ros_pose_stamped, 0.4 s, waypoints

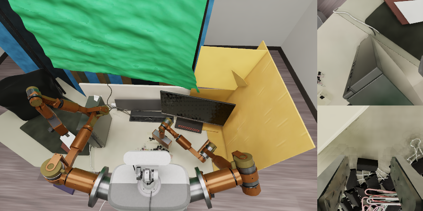R 341 -52 37, 0 0 -100, -62 -78 0, 29. L 282 534 429, -3 3 -100, 70 72 0, 84. Camera -144 -50 1318, 56 2 -83, 0 -100 -2
right_pose: {position: {x: 0.3412, y: -0.0516, z: 0.0375}, orientation: {x: 0.945, y: -0.329, z: 0.000, w: 0.002}}
right_gripper: {position: 0.0286}
left_pose: {position: {x: 0.2817, y: 0.5338, z: 0.4287}, orientation: {x: -0.377, y: -0.926, z: -0.010, w: 0.021}}
left_gripper: {position: 0.0838}

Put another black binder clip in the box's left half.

right_pose: {position: {x: 0.3430, y: -0.0485, z: 0.0152}, orientation: {x: 0.959, y: -0.285, z: 0.000, w: 0.003}}
right_gripper: {position: 0.0274}
left_pose: {position: {x: 0.2817, y: 0.5338, z: 0.4287}, orientation: {x: -0.378, y: -0.926, z: -0.010, w: 0.021}}
